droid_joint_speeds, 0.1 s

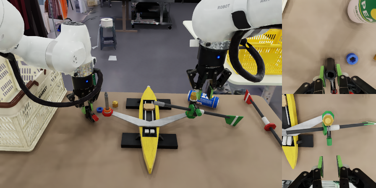R joints 10 -5 11 -118 1 114 17, 490 -208 195, -1 0 -100, 10 -100 0, 33. L joints -22 19 5 -109 -1 130 -55, 594 218 42, 0 1 -100, 63 -78 0, 26. Camera -93 -8 585, 83 1 -56, 2 -100 2

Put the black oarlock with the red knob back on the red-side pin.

[0.00, 0.00, 0.00, 0.00, 0.00, 0.00, 0.00, 0.63, 0.00, -0.12, 0.00, 0.07, 0.03, -0.19, -0.02, 1.00]
